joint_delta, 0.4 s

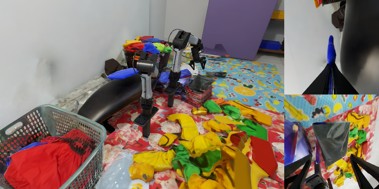R joints -103 91 68 -63 22 2, -126 -484 315, -39 2 -92, -89 26 38, 98. L joints -74 80 28 30 -63 73, 228 -44 367, 97 -16 -17, -16 8 -98, 5. Camera -442 953 957, 45 -70 -56, -84 -54 0

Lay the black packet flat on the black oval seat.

L507490527480515499495
